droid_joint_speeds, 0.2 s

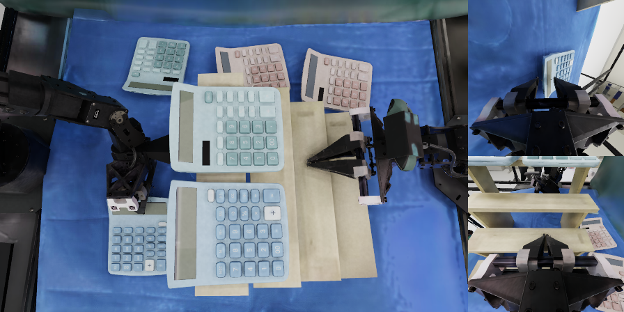R joints 2 -12 68 3 -30 -1, -17 -116 129, -2 92 -40, 100 3 1, 0. L joints 10 2 51 -46 52 43, -73 208 39, -56 -2 -83, -83 -1 56, 36. Camera -142 5 680, 24 4 -97, 1 -100 -4

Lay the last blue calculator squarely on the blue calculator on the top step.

[0.00, 0.02, 0.00, 0.00, -0.02, 0.00, 1.00, -0.03, 0.07, 0.04, -0.13, -0.05, 0.12, 0.48]
